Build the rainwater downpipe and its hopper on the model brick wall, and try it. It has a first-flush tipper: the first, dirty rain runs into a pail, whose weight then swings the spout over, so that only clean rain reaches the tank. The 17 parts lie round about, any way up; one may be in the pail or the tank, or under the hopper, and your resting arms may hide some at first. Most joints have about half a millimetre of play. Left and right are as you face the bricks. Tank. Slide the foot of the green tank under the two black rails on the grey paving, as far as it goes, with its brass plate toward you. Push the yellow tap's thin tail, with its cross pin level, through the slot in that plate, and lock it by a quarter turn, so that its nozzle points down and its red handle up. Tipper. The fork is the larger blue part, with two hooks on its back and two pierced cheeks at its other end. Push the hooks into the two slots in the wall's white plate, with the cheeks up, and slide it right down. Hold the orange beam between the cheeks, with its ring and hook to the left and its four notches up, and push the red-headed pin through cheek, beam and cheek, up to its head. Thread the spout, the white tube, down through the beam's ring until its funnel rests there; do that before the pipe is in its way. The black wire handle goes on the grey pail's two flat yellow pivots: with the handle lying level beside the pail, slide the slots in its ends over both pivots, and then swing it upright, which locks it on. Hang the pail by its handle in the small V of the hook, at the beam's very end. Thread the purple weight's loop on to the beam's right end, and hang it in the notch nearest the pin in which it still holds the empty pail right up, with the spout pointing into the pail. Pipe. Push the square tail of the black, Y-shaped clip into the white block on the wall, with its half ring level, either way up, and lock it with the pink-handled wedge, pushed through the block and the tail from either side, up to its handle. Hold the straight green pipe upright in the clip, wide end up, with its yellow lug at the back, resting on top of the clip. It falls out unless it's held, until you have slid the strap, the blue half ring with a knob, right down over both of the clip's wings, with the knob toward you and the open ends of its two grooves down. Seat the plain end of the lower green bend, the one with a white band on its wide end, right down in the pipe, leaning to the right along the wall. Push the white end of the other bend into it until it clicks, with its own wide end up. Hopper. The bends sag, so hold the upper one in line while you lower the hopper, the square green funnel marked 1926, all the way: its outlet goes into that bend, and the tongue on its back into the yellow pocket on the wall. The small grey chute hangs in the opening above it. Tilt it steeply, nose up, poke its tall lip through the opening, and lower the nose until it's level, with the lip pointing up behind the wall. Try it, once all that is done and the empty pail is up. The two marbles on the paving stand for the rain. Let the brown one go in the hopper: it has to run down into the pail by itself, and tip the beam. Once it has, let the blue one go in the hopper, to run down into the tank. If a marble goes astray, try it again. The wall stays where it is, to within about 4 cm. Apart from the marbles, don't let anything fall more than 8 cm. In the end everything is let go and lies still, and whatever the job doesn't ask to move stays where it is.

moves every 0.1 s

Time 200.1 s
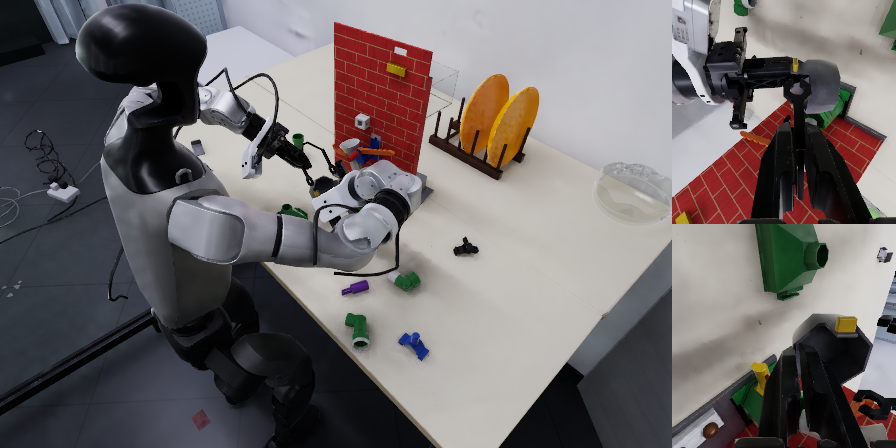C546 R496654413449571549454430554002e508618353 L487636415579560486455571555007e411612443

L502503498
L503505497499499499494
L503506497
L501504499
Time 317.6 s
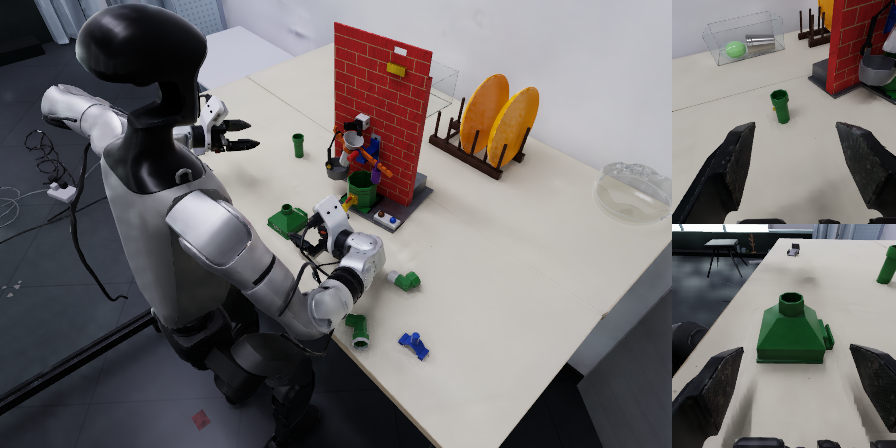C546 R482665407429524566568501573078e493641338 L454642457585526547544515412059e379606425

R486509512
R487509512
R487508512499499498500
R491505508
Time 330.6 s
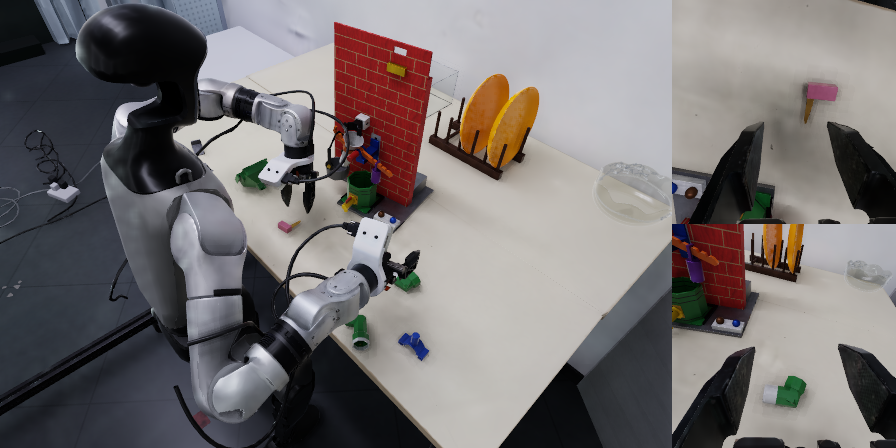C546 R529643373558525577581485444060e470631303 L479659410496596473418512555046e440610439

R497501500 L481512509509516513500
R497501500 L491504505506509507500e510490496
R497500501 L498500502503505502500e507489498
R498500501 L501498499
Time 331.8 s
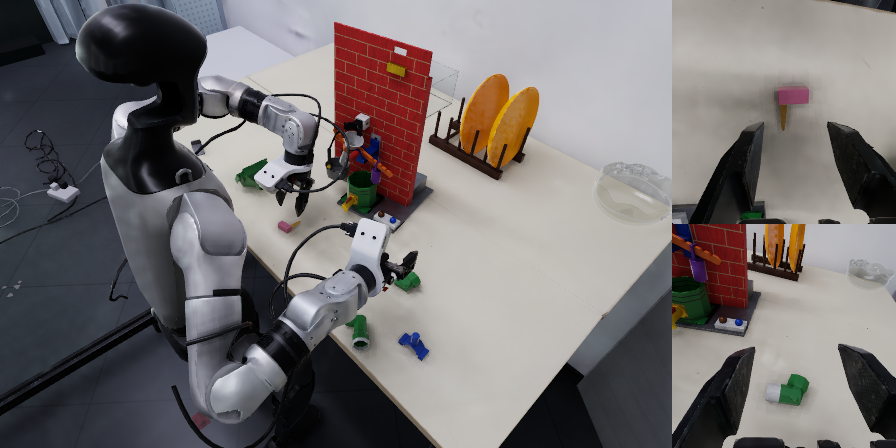C546 R528643373558525578582485444060e470631303 L475661412485597480424501564046e442608438

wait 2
L499507499502499499500
L498514498503499498500
L497520498504498497500
L497522498504498497500
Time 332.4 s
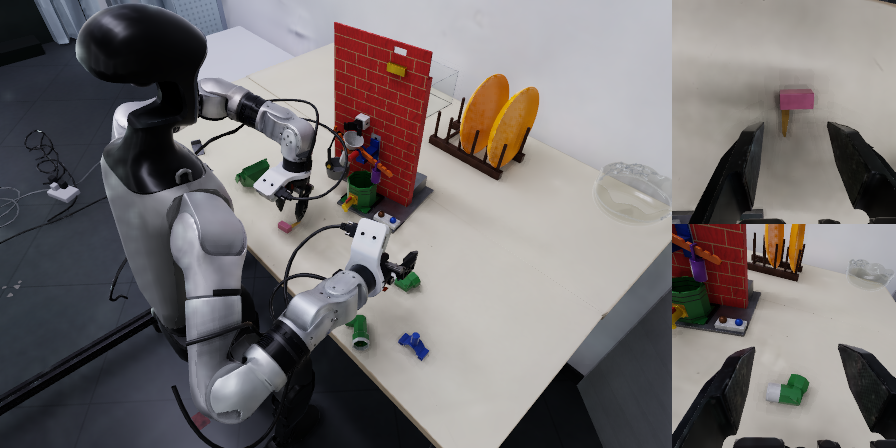C546 R528643373558525578582485444060e470631303 L475665411488598482422501563046e442610438

L497521498505498497500e500503500
L497521499505498497500e501503499
L497514499503500499500
L499507500
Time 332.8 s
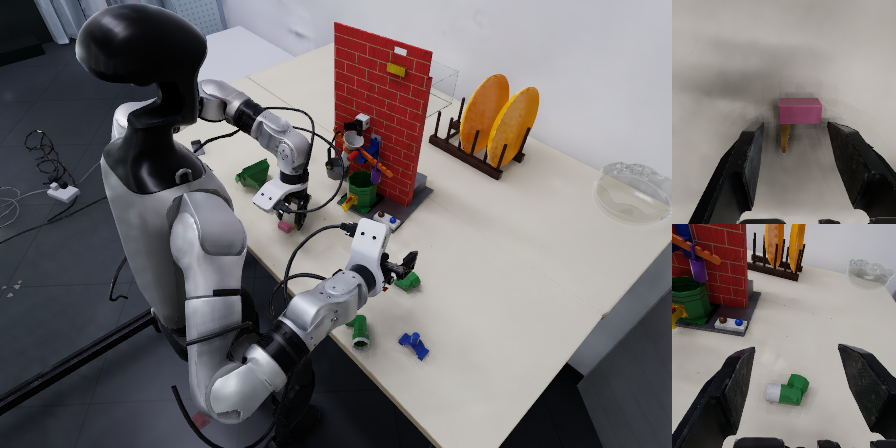C546 R528643373558525578582485444060e470631303 L474670410491599486421501561046e442611438

L499503500501500500460
L499502500501500500460
L499502500501500500469
L499502500500500500473
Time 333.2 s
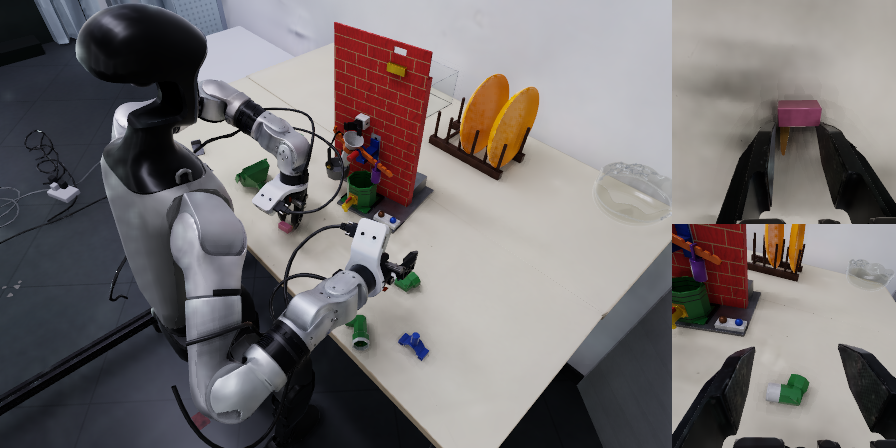C546 R528643373558525578582485444060e470631303 L474671410491599487421501562028e442610438

L499502500500500500473
L499502500500500500473
L499502501
L499502501
L499502500
L499502500
L499494501
L499486500
L499480500
L500478499
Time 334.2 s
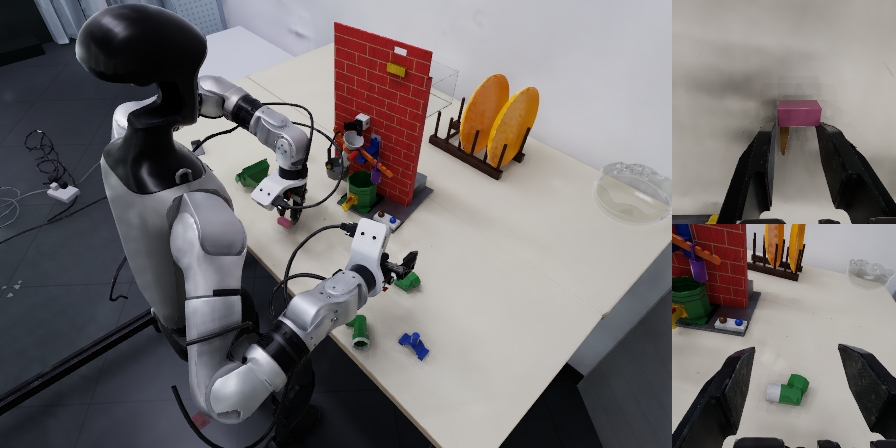C546 R528643373558525578582485444060e470631303 L474666410491599487421501562028e442609438

L500485499
L500492499
L500497499
L500498500
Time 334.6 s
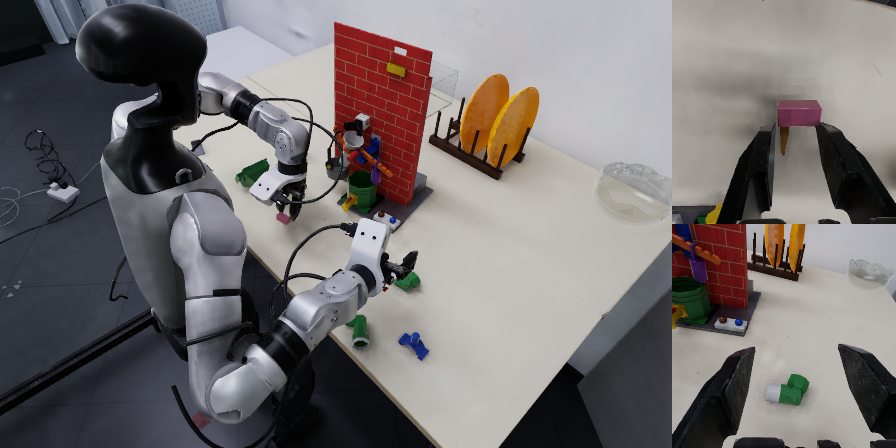C546 R528643373558525578582485444060e470631303 L474664410491599487421501562028e441607439

L501498500
L501498500
hold
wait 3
R497500503498495496500 L501499500497494501490
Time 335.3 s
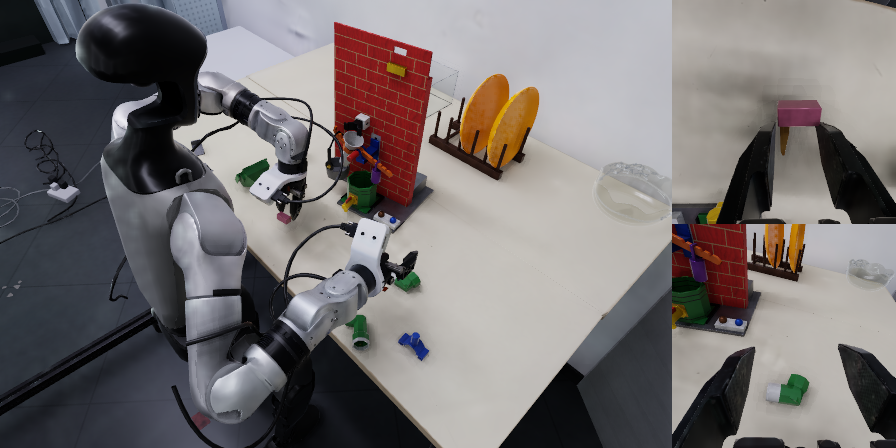C546 R528643373557525578582485445060e470631303 L474664410491599486421501561028e441607439

R493501507495489492500 L502498499493488502490
R487502513491481484469 L503498498487478504490
R483502517489475479469 L504498497482471506490
R480502519487471475482 L506496496479467506490
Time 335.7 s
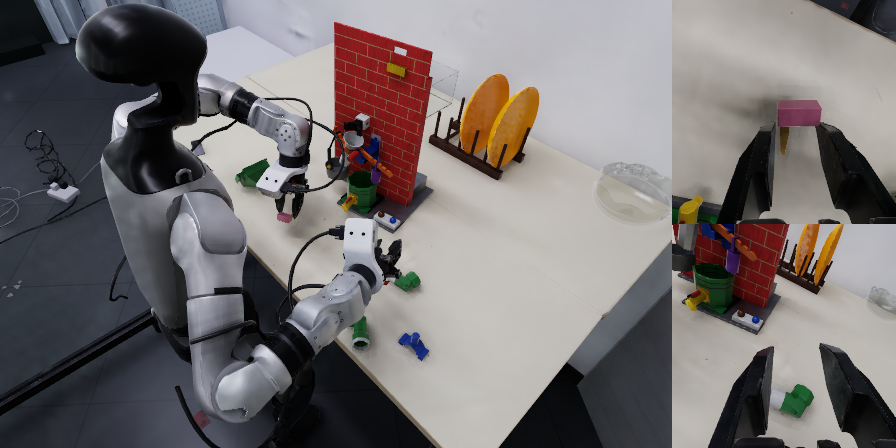C546 R524644377543523587588465466031e472630303 L475663410491595469408504538028e438609440

R478502520487469473500 L508495496478465506490
R477503520487469473500 L508494496478464506490
R477504520487469473500 L509494496478464506490
R478505519486469473500 L509494497478464507490
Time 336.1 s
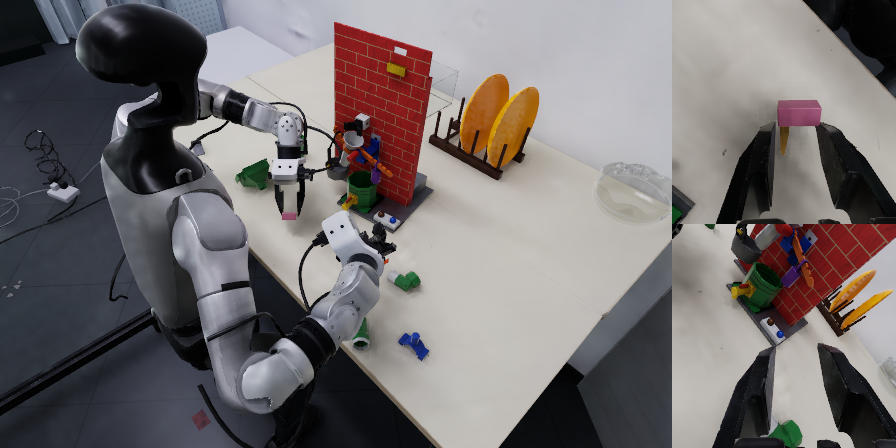C546 R517644384519525595579438501029e478628304 L477661409501585447400502500028e433612442

R478505518486469473500 L509494497478464507490
R478506518486469474500 L509493497478464506490
R478506517486469474500 L508493497478464506490
R479507517486470474500 L508492496477465506490
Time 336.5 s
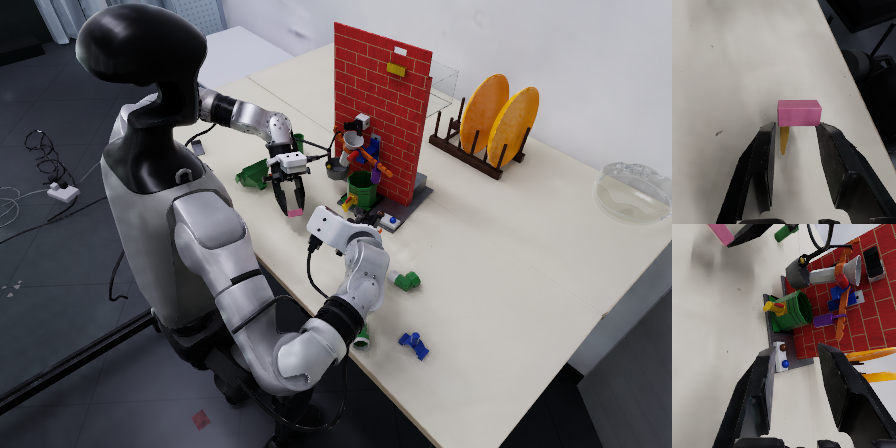C546 R508644392490540591541418540029e490625310 L480660409526567431413486453028e424615443

R479508516486470474500 L509492496477464506490
R480509515485471474500 L509492497477464506490
R481509514485471474500 L509492497478465506490
R482509514485471474500 L509492497478465506490
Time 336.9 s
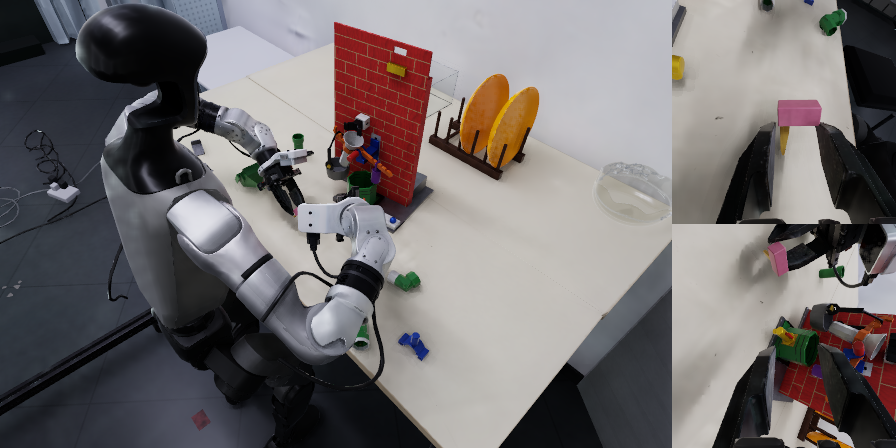C546 R501645399475559577494420559029e500623321 L482658409553552433443463426028e415618442

R482509514485471475500 L508492497478465506490
R482509515485471475500 L507492498478467506490
R483509514485472474500 L508491498479468505490e479515491
R485508513486473475500 L507492499484475503490e484514491
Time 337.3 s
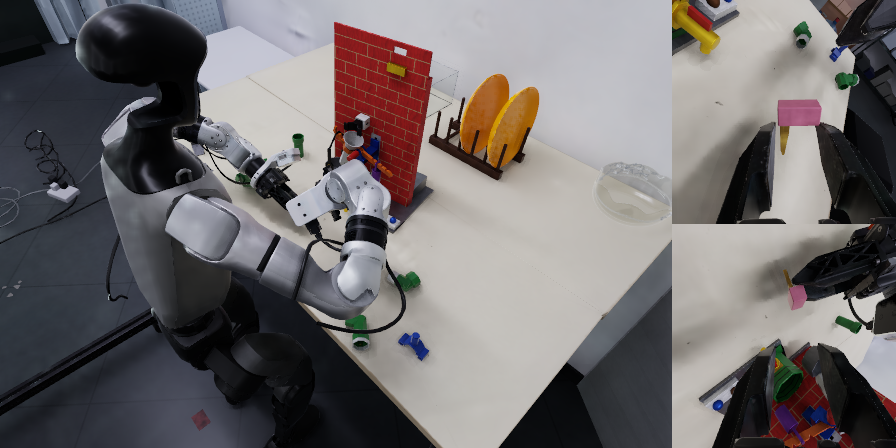C546 R493646405471578556448439559029e507620336 L484657409574542447479441422028e408621440

R486508512487474476500 L506493499489481502490
R491506509489480481500 L505493499494490500490
R495504507492486485500 L501497497497496500490
R500501504495494492500 L500499497
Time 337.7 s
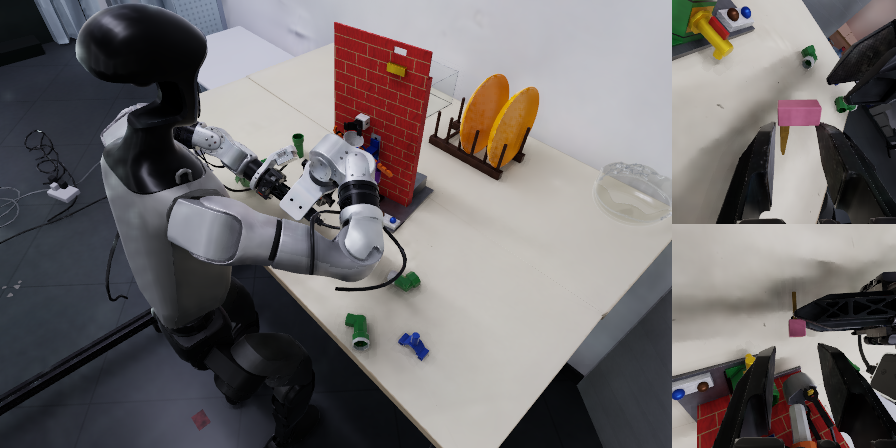C546 R488649408478589539423459549029e509617348 L486655409580540454489436424028e406623439

R502499503498498496500 L499501497
R503497502 L499501498
R502495503 L499501497
R502495504 L499501497
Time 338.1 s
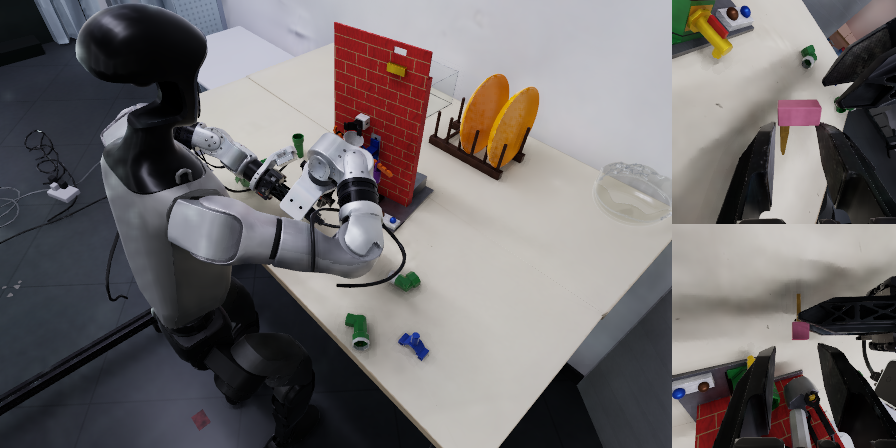C546 R489650408479590537422461549029e509617350 L485655409580540454489436424028e406624439

R502494504 L499501498
R501496503
R500497502
hold
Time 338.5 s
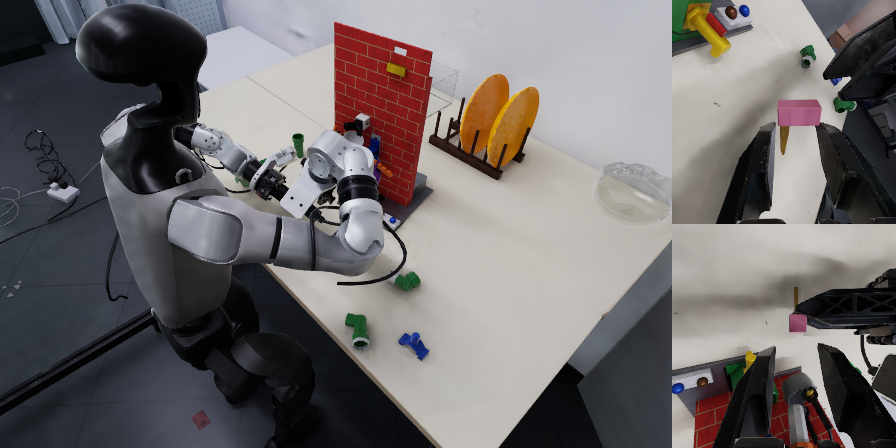C546 R489649408479590538422462549029e509616350 L485655409580539454489435425028e406624438

hold
hold
hold
R499505503500499501500
R497510506499498501500
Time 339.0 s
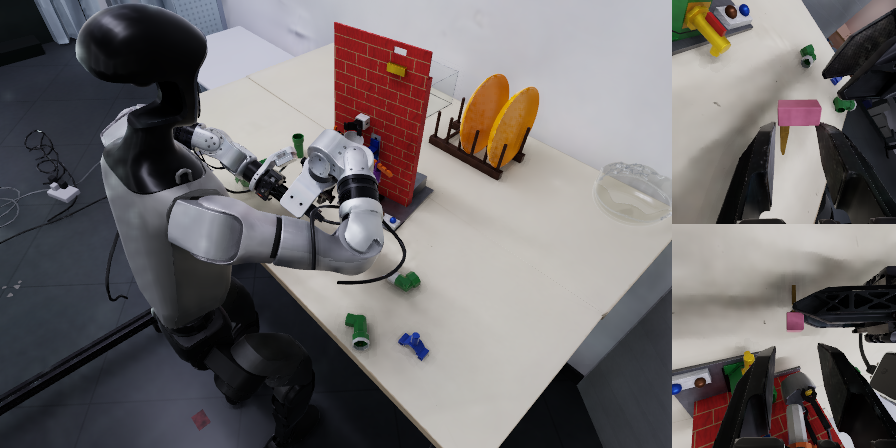C546 R488649409478590538422461548029e509617351 L485655409580539454489435425028e406624438

R499509505
R499510503
R499509503499499500500
R498510504
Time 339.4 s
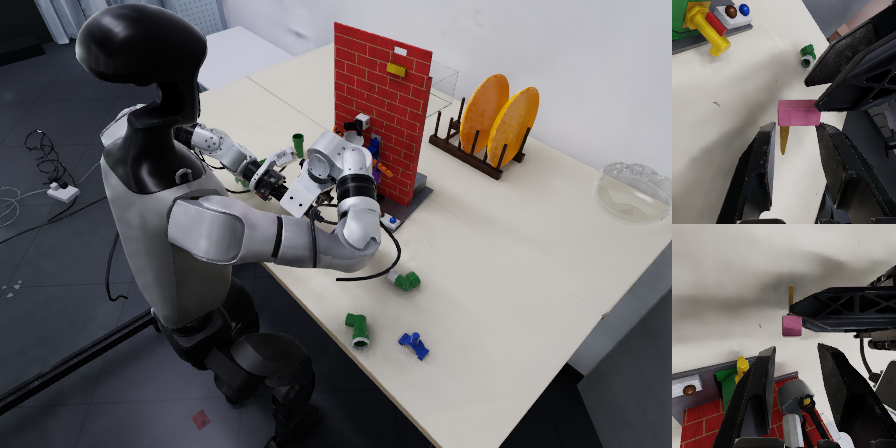C546 R488651411477590537421461547029e508618353 L485655408580539454489435425028e406624438

R500508502
R500507502499499501500
R499508502
R498509503498498501500
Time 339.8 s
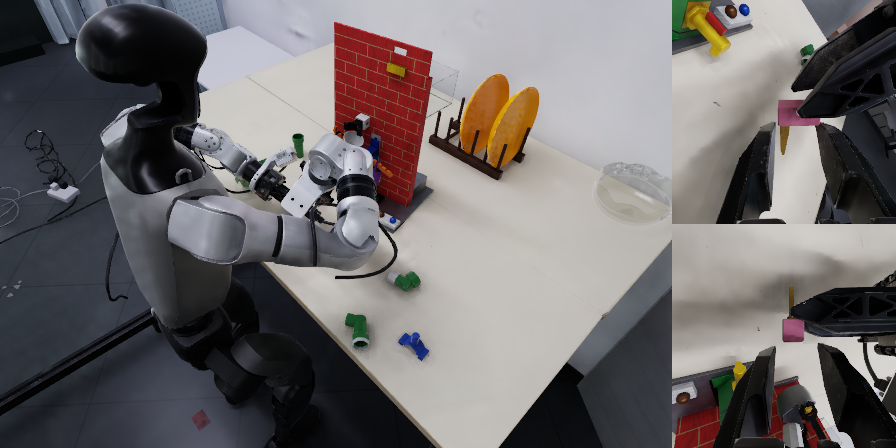C546 R487654412476590536421460547029e507619355 L485655408580539454489435425028e406624438

R498508503
R499506502
R500503501
R501502500500499499471
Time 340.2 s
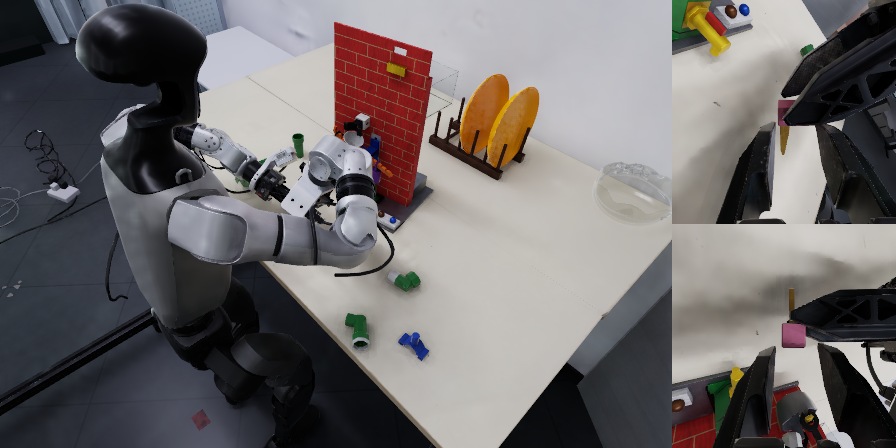C546 R487655413475590535421460547022e507619356 L485655408580539454489435425028e406624438

R500501500500499499471
R500501500500499499486
R499500500500499500488
R499500500500499500488
R499500500500500500488
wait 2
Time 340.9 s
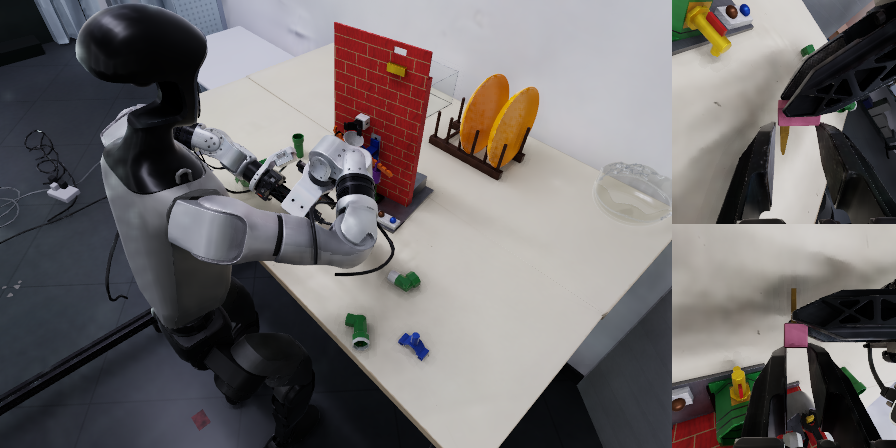C546 R487656413476591534421461547013e507619356 L485655409580539454489435425028e406624438

hold
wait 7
L500499500500500500514
L500499500500500500511
L500499500500500499508
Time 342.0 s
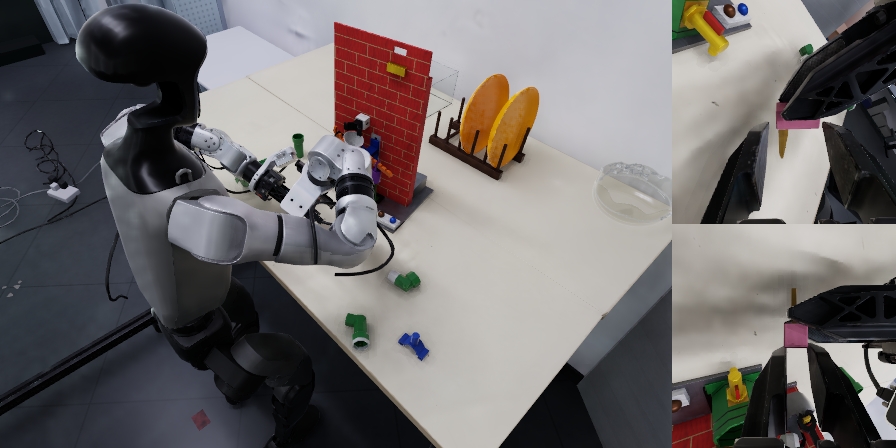C546 R486655413475590535421460546013e507619356 L485655408580539454488435425038e406624438

R503501499
R502501499
R502501499
R502501499
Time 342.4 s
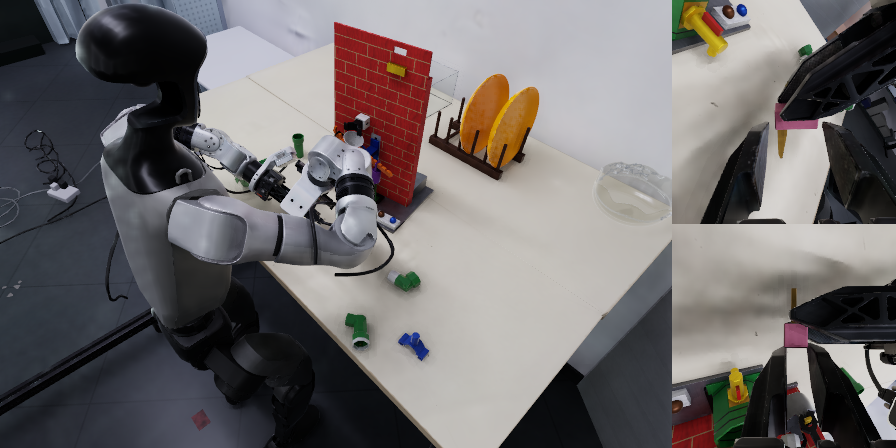C546 R486656413475590535421460546013e507619356 L485655408580539454488435425038e406624438

hold
L494498505
L488496507
L485493507
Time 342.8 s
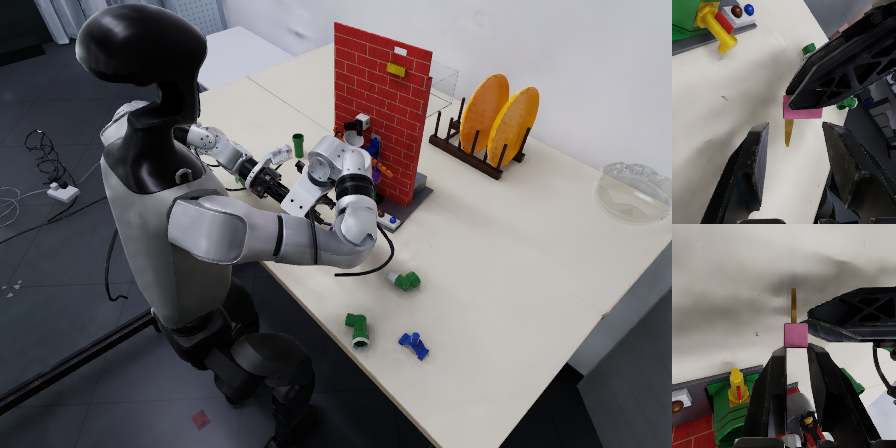C546 R487656413475591534421460547013e507619356 L482655410580540455489436424038e403622438

L488491505
L490492504
L492493503
L493494502
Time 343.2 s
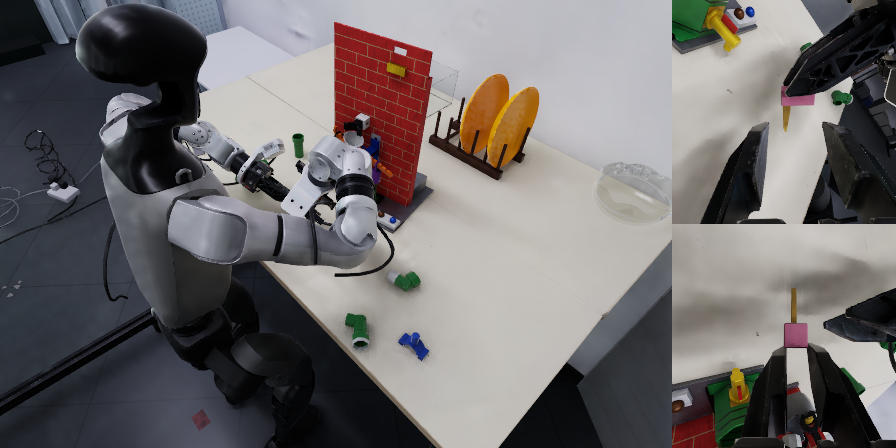C546 R487656413475591534421461547013e507619356 L479653412580540455489436424038e400618438

L494495502
L494496503
L494496503
L496497502
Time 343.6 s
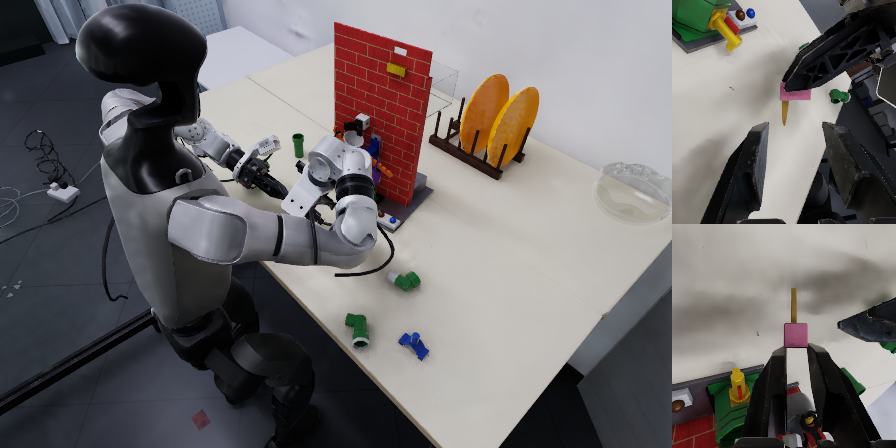C546 R487656413475591534421461547013e507619356 L477652413580539454488436424038e398615438

L498498501
Le498504498
Le498504498
hold
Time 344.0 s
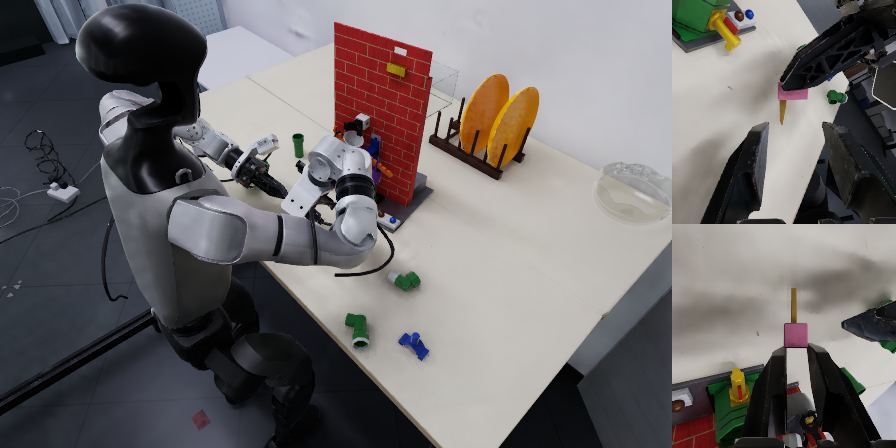C546 R487656413475591535421461547013e507619356 L476651413580538454488435425038e397616438

hold
hold
hold
hold
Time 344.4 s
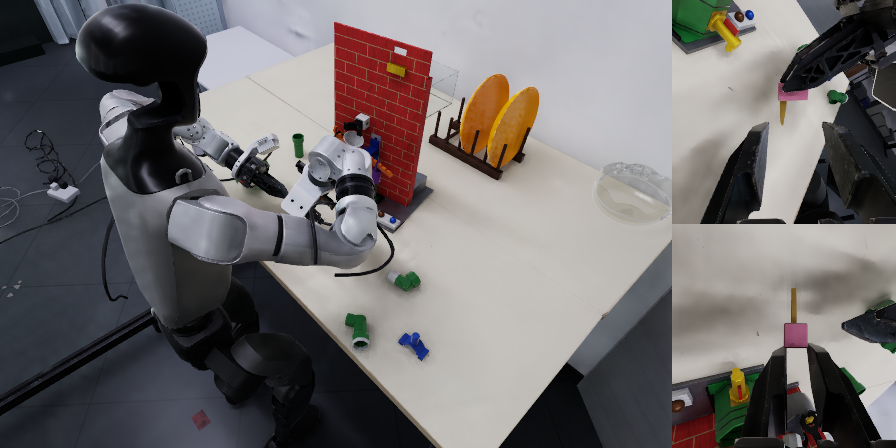C546 R487656413475591535421461547013e507619356 L476651414580539454488435425038e397616438

hold
hold
hold
R498495496504503505490 L496498508505496500500
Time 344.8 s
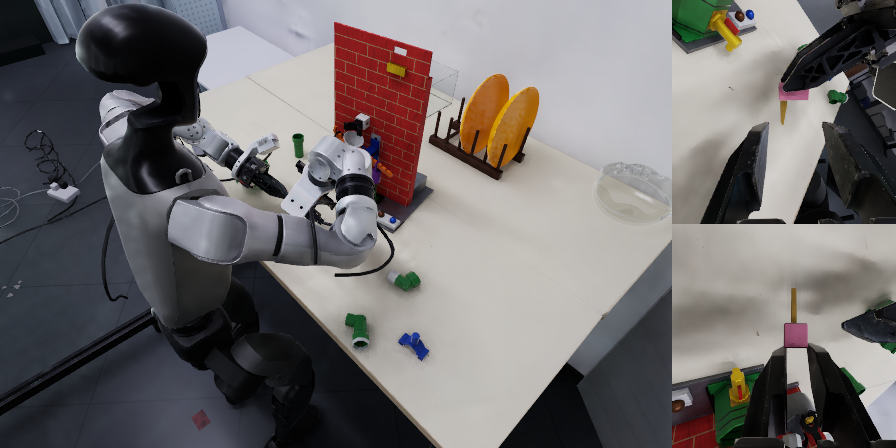C546 R487656413475590535421460547013e507620354 L476651414580539455489435424038e396615437

R496491492508507509490 L492496517510493499500
R494481487515513516490 L486492530519487496522
R491472485521516520490 L484488539524483494522
R498462488526520520490 L481484546529481493512
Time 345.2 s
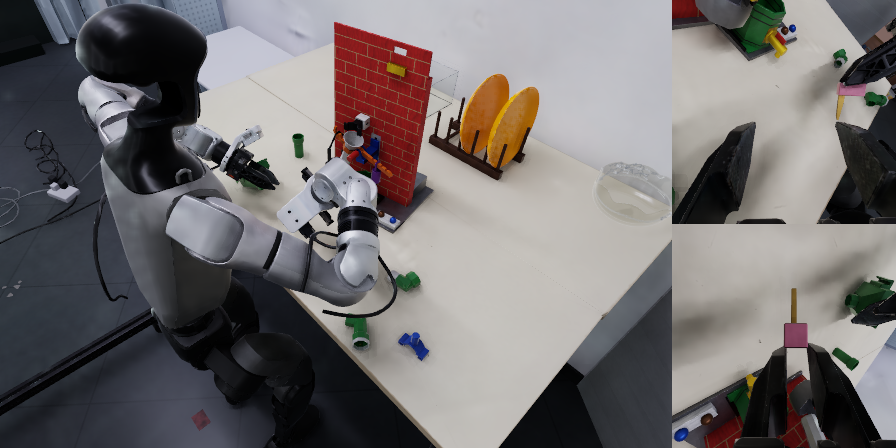C546 R486652406467578553440439552013e506624340 L469652426586548480504454411059e391605435

R504453494530522518490 L482480549531480491500
R521448505532523515490 L482479551532479491500
R534446512533524512490 L481480551532479490500
R550452519531524510490 L479483548530480492500
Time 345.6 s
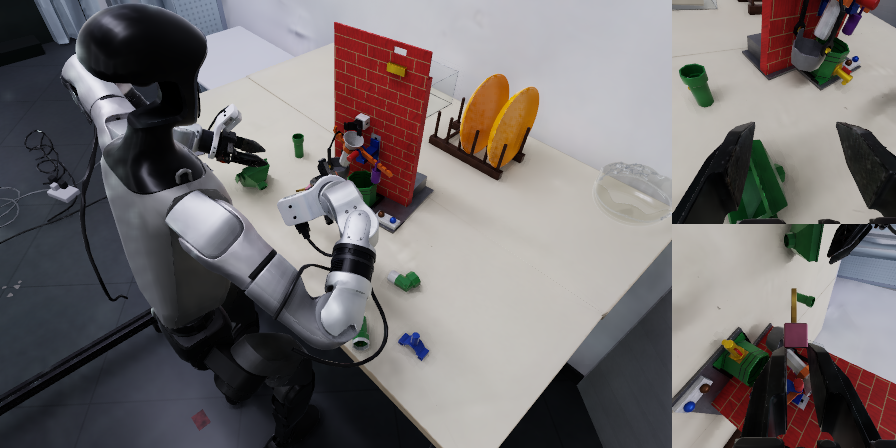C546 R494636407475547585468413538013e501627326 L461646444589540520527490404060e390596433

R558459520529524510490 L477487547528480494500
R563470523526522511490 L481490536522485496500
R564479524524521512490 L485494527516489498500
R558491531520517512490e501514535 L490498514509494499500
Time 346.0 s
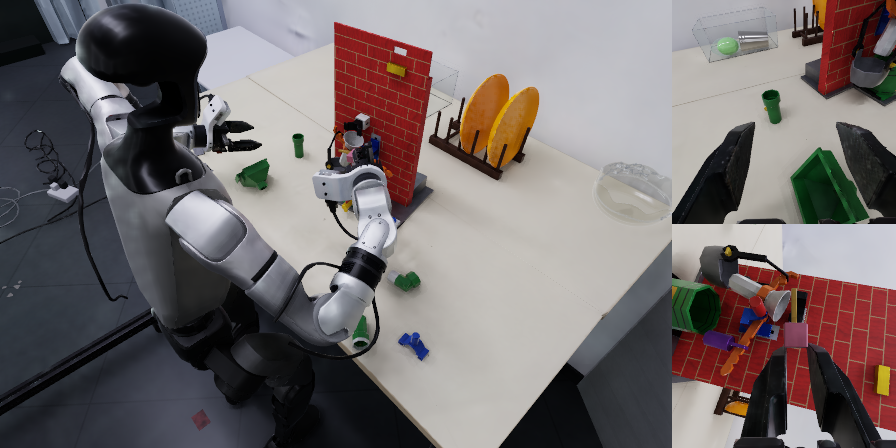C546 R512625415492518598486402516013e500631330 L456642455585528544542511410060e389597433

R552500537516515512490 L494501506504497500500
R536507537510510509490 L497502501
R522511533505506506490 L497503500
R509510528502502503490 L497503500
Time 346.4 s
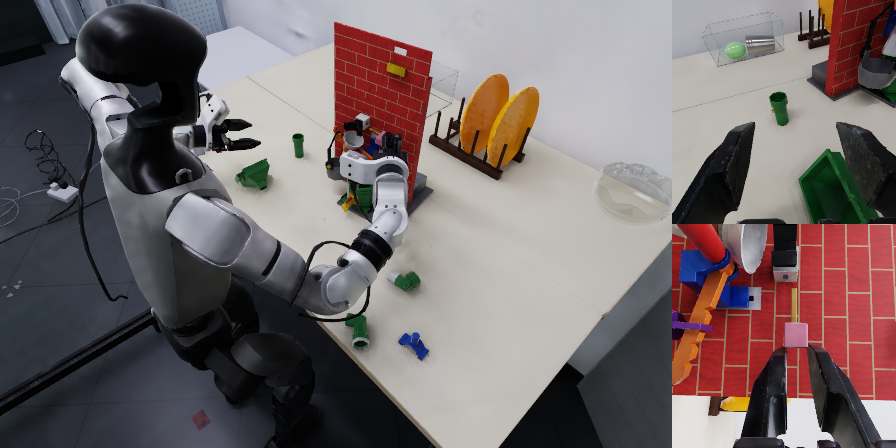C546 R527625429506501600500400501013e501634344 L455642457585526547545514412060e389597433

R503506526 L497503500
R499504516 L498502500
R498502508
R497500503
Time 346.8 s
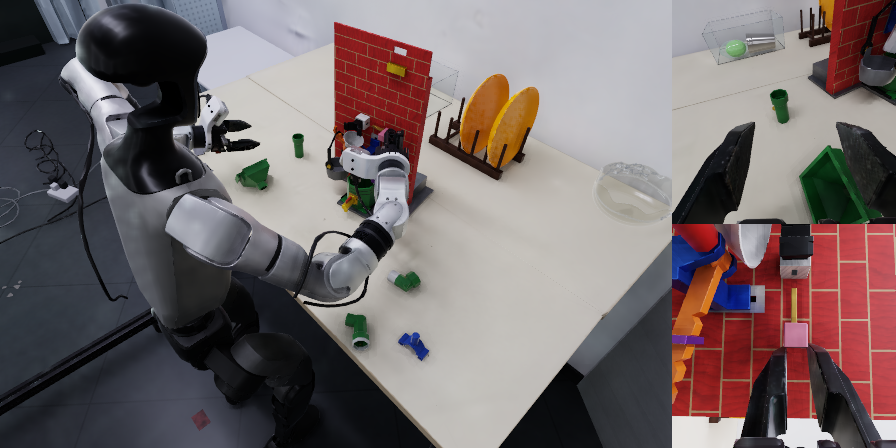C546 R528627433507501600501400501013e501633349 L454643457584527547545514412060e389597433

R496499503
R495497503
R495497503
R496498503
